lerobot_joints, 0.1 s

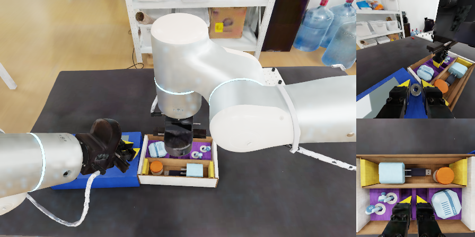R joints -1 -72 36 98 -77 10 -92, 546 33 39, -1 1 -100, 7 100 1, 8. L joints 55 -34 -47 124 99 70 -17, 527 162 74, 55 -51 -67, -68 -73 0, 22. Camera 173 35 595, 67 0 -75, -1 -100 -1
{"right_j1.pos": -0.7, "right_j2.pos": -71.6, "right_j3.pos": 36.1, "right_j4.pos": 98.3, "right_j5.pos": -76.9, "right_j6.pos": 9.7, "right_j7.pos": -92.3, "right_grip.pos": 9, "left_j1.pos": 54.8, "left_j2.pos": -34.0, "left_j3.pos": -46.9, "left_j4.pos": 123.6, "left_j5.pos": 99.1, "left_j6.pos": 69.8, "left_j7.pos": -16.7, "left_grip.pos": 26}

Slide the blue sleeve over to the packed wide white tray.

{"right_j1.pos": 0.4, "right_j2.pos": -72.7, "right_j3.pos": 35.9, "right_j4.pos": 97.1, "right_j5.pos": -76.8, "right_j6.pos": 9.5, "right_j7.pos": -92.0, "right_grip.pos": 0, "left_j1.pos": 54.8, "left_j2.pos": -34.0, "left_j3.pos": -46.9, "left_j4.pos": 123.6, "left_j5.pos": 99.1, "left_j6.pos": 69.8, "left_j7.pos": -16.7, "left_grip.pos": 9}
